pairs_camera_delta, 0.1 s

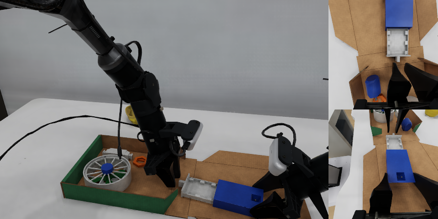R 194 185 548, -66 53 53, 35 -42 84, 64. L 19 154 599, 31 90 30, -35 40 -84, 26. Camera 435, 0 -89 -45

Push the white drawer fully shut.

R: position x=+0 y=+0 z=+0 rotation rx=+0.0 ry=+0.1 rz=+0.0 grip=-41 | L: position x=+11 y=+4 z=+2 rotation rx=+1.0 ry=+0.0 rz=-0.7 grip=+1
